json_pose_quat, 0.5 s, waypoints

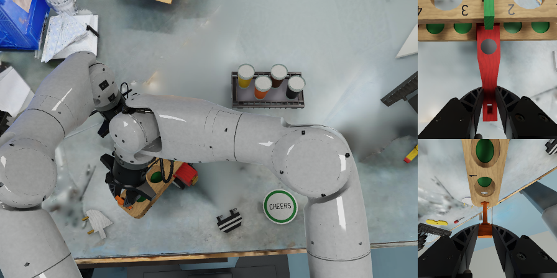R 270 205 228, -38 33 -86, -65 -76 0, 23. L 489 209 105, -17 -19 -97, -76 65 1, 24. Camera 120 6 1026, 34 -2 -94, -5 -100 0
{"right": {"position": [0.270, 0.205, 0.228], "rotation": [0.090, -0.906, 0.335, 0.245], "gripper": 0.023}, "left": {"position": [0.489, 0.209, 0.105], "rotation": [0.117, 0.417, -0.900, 0.051], "gripper": 0.024}}

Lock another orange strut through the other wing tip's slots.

{"right": {"position": [0.271, 0.205, 0.213], "rotation": [0.089, -0.905, 0.336, 0.244], "gripper": 0.000}, "left": {"gripper": 0.000}}
